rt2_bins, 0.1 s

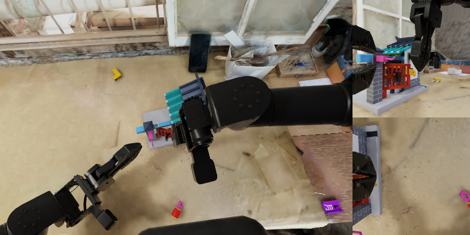R 346 -15 96, 11 9 -99, -18 98 7, 0. L 339 124 120, 64 -77 -1, -1 1 -100, 22. Camera 164 16 718, 40 -3 -91, -7 -100 0

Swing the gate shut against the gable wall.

0 126 130 128 128 128 128 255 128 128 128 128 128 128 193
